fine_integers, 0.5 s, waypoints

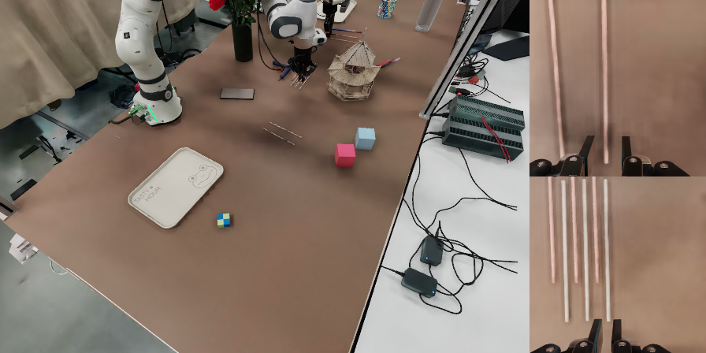R 439 -89 60, 0 10 -99, 100 1 0, 13. L 384 391 27, 12 1 -99, 12 -99 1, 27. Camera 857 -1141 858, -30 50 -81, 87 49 -2
43853,-8872,6028,-21610,-21799,-1113,1321,38365,39063,2674,31293,1847,1923,2699

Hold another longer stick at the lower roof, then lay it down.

43568,-9564,6574,-21579,-21844,-1113,1318,37939,39294,1507,31428,2039,1701,2692
